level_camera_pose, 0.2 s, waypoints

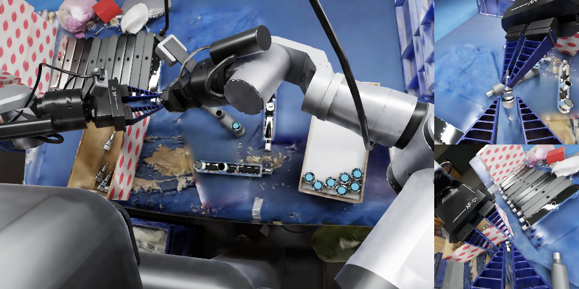R -298 569 261, -88 43 21, 42 47 77, 11. L -321 591 254, 85 47 22, 28 -6 -96, 27. Camera 707, -28 93 22, 96 29 0
R425642315412543521542547577011 L420648314585547522528494404027

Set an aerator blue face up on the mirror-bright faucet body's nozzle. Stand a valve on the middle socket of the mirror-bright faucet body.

R425642315412543521542547577000 L417646313585547522528494404027
